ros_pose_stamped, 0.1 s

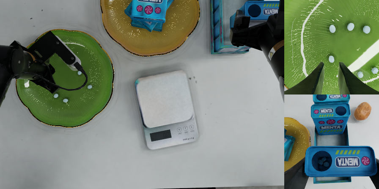R 427 -245 230, 63 -4 -78, -3 -100 2, 80. L 362 222 48, 1 -3 -100, -76 -65 1, 19. Camera 288 -29 805, 0 2 -100, -4 -100 -2
right_pose: {position: {x: 0.4271, y: -0.2453, z: 0.2296}, orientation: {x: 0.943, y: -0.011, z: 0.333, w: 0.015}}
right_gripper: {position: 0.0804}
left_pose: {position: {x: 0.3624, y: 0.2222, z: 0.0479}, orientation: {x: 0.909, y: -0.417, z: 0.008, w: 0.011}}
left_gripper: {position: 0.0186}

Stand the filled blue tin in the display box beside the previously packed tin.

right_pose: {position: {x: 0.4280, y: -0.2436, z: 0.2339}, orientation: {x: 0.940, y: -0.009, z: 0.340, w: 0.014}}
right_gripper: {position: 0.0734}
left_pose: {position: {x: 0.3622, y: 0.2220, z: 0.0478}, orientation: {x: 0.909, y: -0.416, z: 0.008, w: 0.012}}
left_gripper: {position: 0.0195}
